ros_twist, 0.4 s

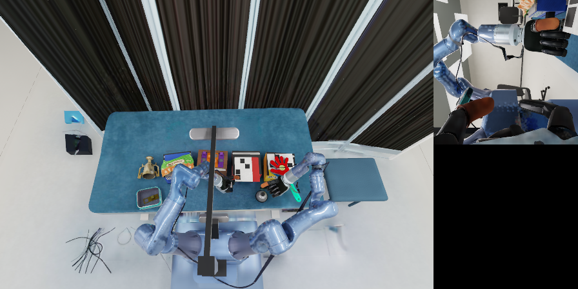R 272 -237 220, -11 99 0, 0 0 -100, 28, tips 3 101 111, -8 126 135, -13 79 74, -29 84 66, -47 88 59. L 355 -128 113, 36 -93 -1, 0 1 -100, 35, tips -1 99 117, 14 132 135, 23 76 91, 36 81 75, 55 88 71. Camera -86 -26 1383, 46 1 -89, -1 -100 -2

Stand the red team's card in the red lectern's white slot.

right_twist: {linear: {x: 0.000, y: 0.000, z: 0.000}, angular: {x: 0.00, y: 0.00, z: 0.00}}
right_gripper: {position: 0.034}
right_thumb: {thumb_x: 0.000, thumb_y: 0.000, thumb_z: 0.000}
right_index: {index_x: 0.000, index_y: 0.000, index_z: 0.000}
right_middle: {middle_x: 0.000, middle_y: 0.000, middle_z: 0.000}
right_ring: {ring_x: 0.000, ring_y: 0.000, ring_z: 0.000}
right_little: {little_x: 0.000, little_y: 0.000, little_z: 0.000}
left_twist: {linear: {x: 0.004, y: -0.004, z: 0.003}, angular: {x: -0.01, y: 0.00, z: -0.01}}
left_gripper: {position: 0.000}
left_thumb: {thumb_x: -0.008, thumb_y: 0.020, thumb_z: -0.041}
left_index: {index_x: -0.002, index_y: -0.047, index_z: -0.015}
left_middle: {middle_x: 0.000, middle_y: 0.000, middle_z: 0.000}
left_ring: {ring_x: 0.000, ring_y: 0.000, ring_z: 0.000}
left_little: {little_x: 0.000, little_y: 0.000, little_z: 0.000}
